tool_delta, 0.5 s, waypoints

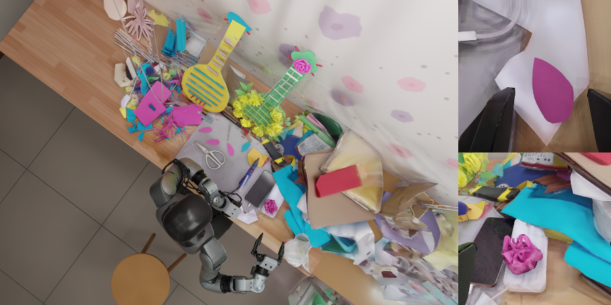R 165 1189 -248, 38 26 89, 91 6 -41, 82. L 22 1354 -155, 52 75 -40, -55 -5 -83, 43. Camera 1373, 0 100 8, 100 0 0

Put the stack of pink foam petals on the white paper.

R500500500500500500500 L476460392495487549501
